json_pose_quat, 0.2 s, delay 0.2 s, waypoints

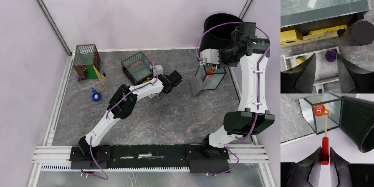R 347 -359 322, 49 15 -86, 87 1 50, 14. L 416 -64 33, 73 28 -62, 38 -93 3, 37. Camera -176 1 949, 50 4 -86, 0 -100 -4
{"right": {"position": [0.347, -0.359, 0.322], "rotation": [0.130, 0.663, 0.699, 0.233], "gripper": 0.014}, "left": {"position": [0.416, -0.064, 0.033], "rotation": [0.071, -0.883, -0.180, -0.428], "gripper": 0.037}}

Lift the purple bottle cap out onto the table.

{"right": {"position": [0.321, -0.355, 0.378], "rotation": [0.207, 0.636, 0.687, 0.285], "gripper": 0.000}, "left": {"position": [0.414, -0.064, 0.045], "rotation": [0.065, -0.886, -0.179, -0.423], "gripper": 0.038}}
